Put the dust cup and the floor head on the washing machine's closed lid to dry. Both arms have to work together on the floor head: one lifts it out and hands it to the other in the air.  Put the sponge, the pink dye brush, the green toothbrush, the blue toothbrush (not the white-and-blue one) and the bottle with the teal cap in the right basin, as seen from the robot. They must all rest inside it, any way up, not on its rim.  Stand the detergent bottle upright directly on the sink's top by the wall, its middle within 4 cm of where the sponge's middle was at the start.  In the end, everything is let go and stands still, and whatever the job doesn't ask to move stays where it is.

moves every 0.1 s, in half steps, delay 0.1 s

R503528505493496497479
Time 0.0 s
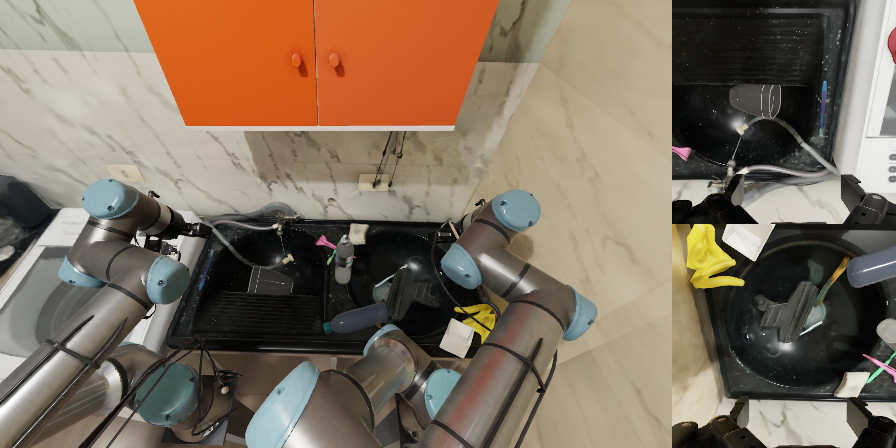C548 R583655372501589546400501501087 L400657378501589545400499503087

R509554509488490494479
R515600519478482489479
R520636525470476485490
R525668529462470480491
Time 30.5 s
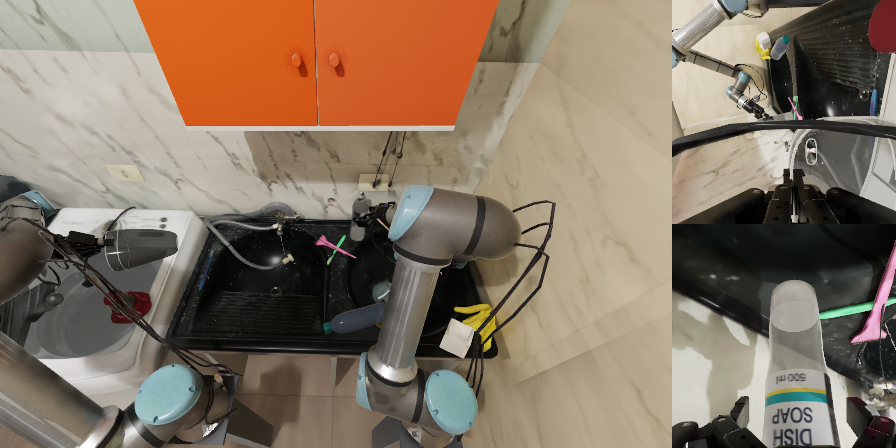C548 R529706449443558559428499431087 L324675383591524532471595512004

L359558484506496488497
L403542487504496492497
L440526491504498495497
L468514493
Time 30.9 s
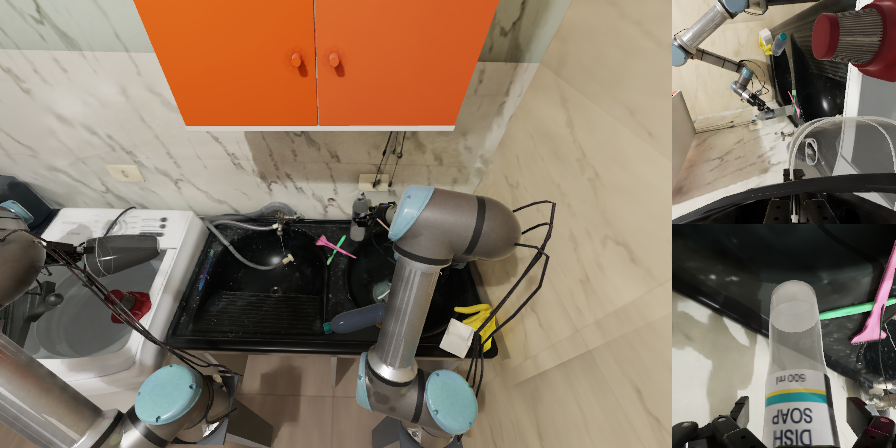C548 R529706449443558559428499431087 L310681382592520534475596513004

L485506496
L493502497
L496502498
hold
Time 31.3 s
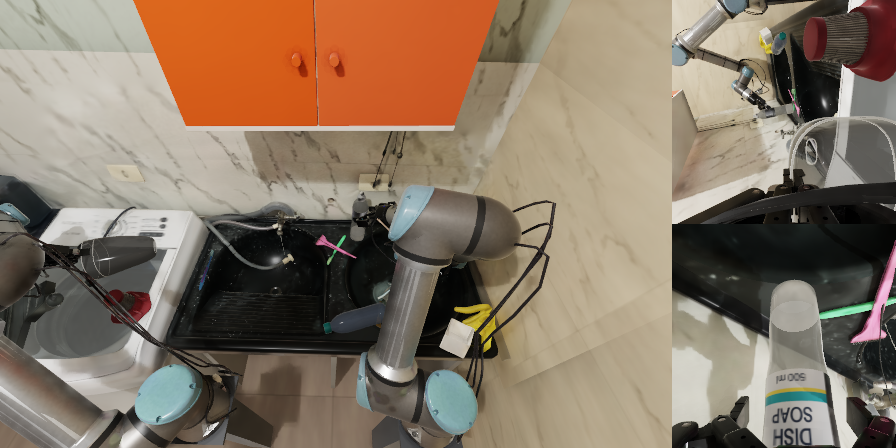C548 R529706449443558559428499431087 L307682381592518535475596514004

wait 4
R521498478 L501518502
R542496456 L501538502
R560494422499496496500 L501548502
R573494395499492491500 L501554502497500500497
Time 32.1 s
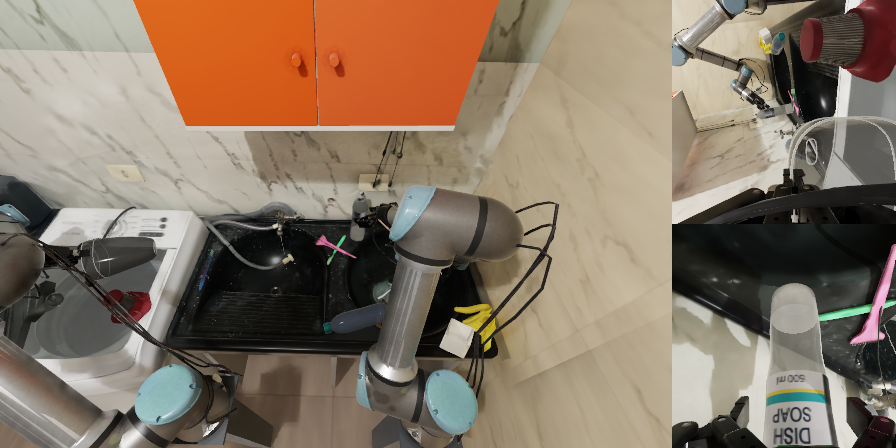C548 R531706447443558559428499431087 L306684381592518535475596514004

R557494365494478477500 L501548502
R538496342490466465500 L501544502
R513498327488454455500 L503532500499500498540
R498500319485444447500 L503522500500500500540
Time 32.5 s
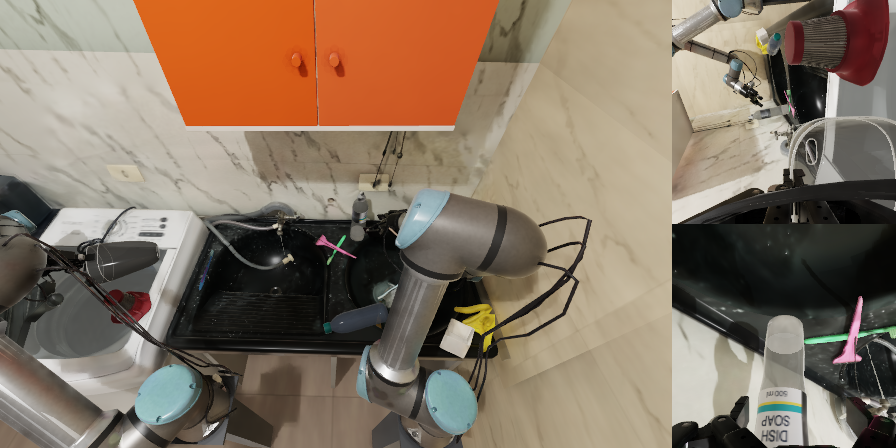C548 R538704433444563554433504426087 L306690381592519535475596513004

R485504315483440444500 L503512500500500500540
R479506312483436441500 L501506502500500500540
R472512307482436439500 L501504502500500500534
R471518305482434439500 L501502502500500500519
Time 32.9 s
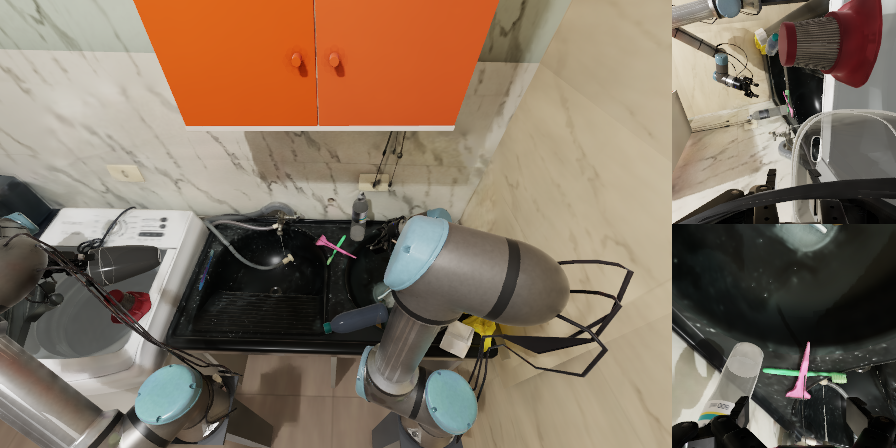C548 R537704411450579536455512412087 L306691381592519535475596513038

R468526300482436439500 L501502502500500500506
R466532297482436439500 L501502502500500500506
R465542293482436439500
R463550289482436439500
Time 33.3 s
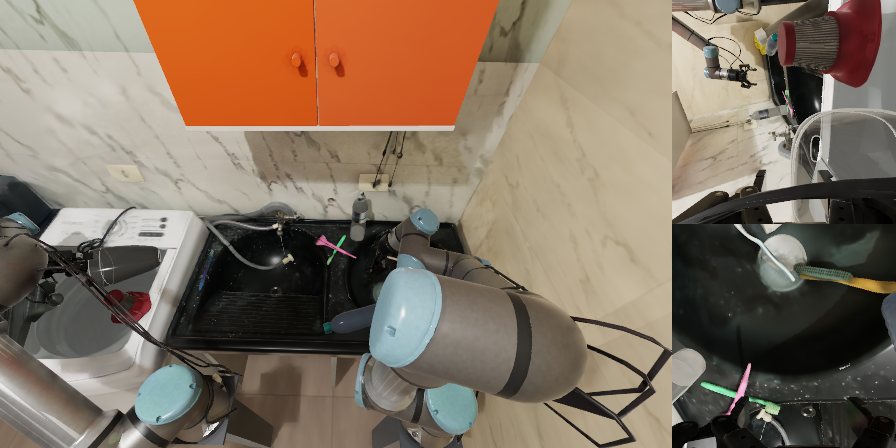C548 R532708385467593516487513402087 L307692381592519535475596513050

R463558294483438441500
R462562299484440443500
R469556326486448451500
R475550352489456459500
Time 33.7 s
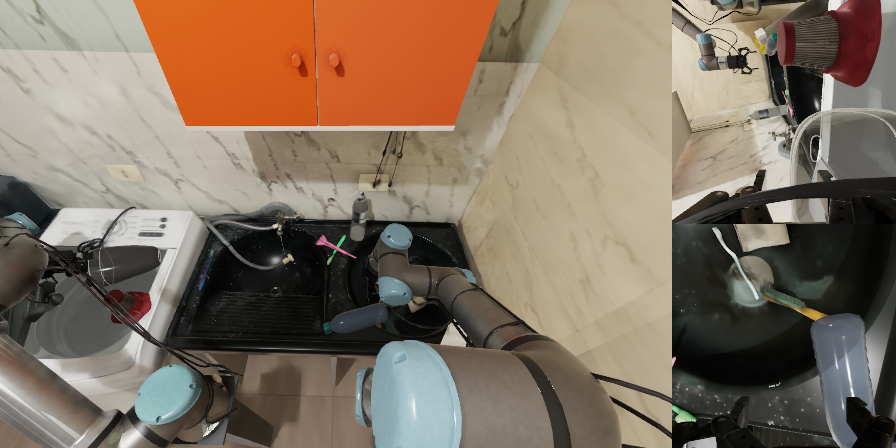C548 R528714363485599505511507401087 L307692381592519535475596513050

R484534397492470471500
R490522434495482482500
R495512465498490490500
R499506481499496496500
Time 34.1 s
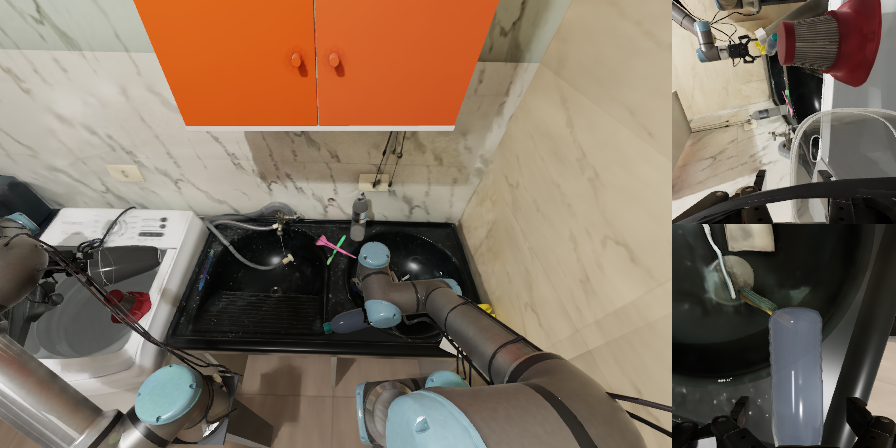C548 R525718349499600500526501403087 L307692381592519535475596513050

R500504490
R501504494
hold
hold
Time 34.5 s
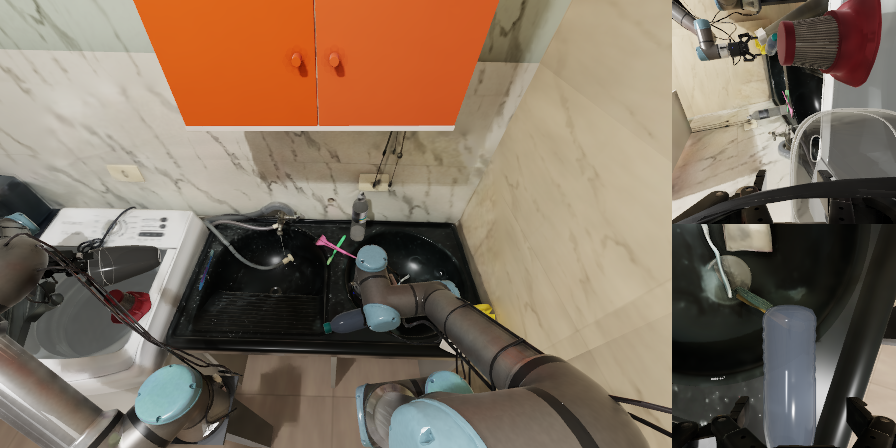C548 R525719348500600500527500404087 L307692381592519535475596513050

hold
hold
hold
R500526507500502500500 L477498492
R500552514500504500500 L454496483
